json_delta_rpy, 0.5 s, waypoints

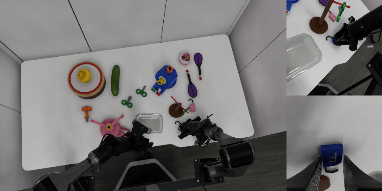R 214 -221 19, 19 31 -93, -59 79 14, 27. L 147 -33 190, 3 -61 -79, -70 -57 42, 18. Camera 65 2 1257, 27 -3 -96, -13 -99 0

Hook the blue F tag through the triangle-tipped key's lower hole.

{"right": {"position": {"x": -1.3, "y": 1.7, "z": 17.3}, "rotation": {"roll": 0.2, "pitch": 0.1, "yaw": 1.0}, "grip": 0.07}}
